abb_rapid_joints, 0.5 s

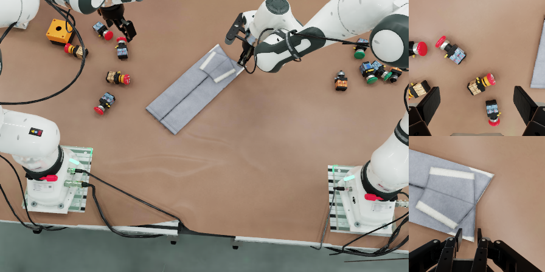R joints 22 30 19 -122 -12 161 -17, 449 -98 38, 8 20 -98, 91 -42 -2, 31. L joints -7 -7 -16 -139 -5 133 16, 429 330 201, 0 0 -100, -62 -79 0, 89. Camera -303 15 1217, 35 1 -94, 6 -100 1
T_ROB_R: MoveAbsJ [22.4,29.7,18.9,-121.9,-11.8,161.2,-16.6], vmax, fine, tool0;
T_ROB_R: g_MoveTo 31.0;
T_ROB_L: MoveAbsJ [-7.0,-7.4,-16.3,-139.5,-4.6,132.6,16.3], vmax, fine, tool0;
T_ROB_L: g_MoveTo 89.0;

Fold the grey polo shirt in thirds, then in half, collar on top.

T_ROB_R: MoveAbsJ [25.5,31.6,15.7,-121.5,-13.0,163.4,-13.7], vmax, fine, tool0;
T_ROB_R: g_MoveTo 31.2;
T_ROB_L: g_MoveTo 89.2;
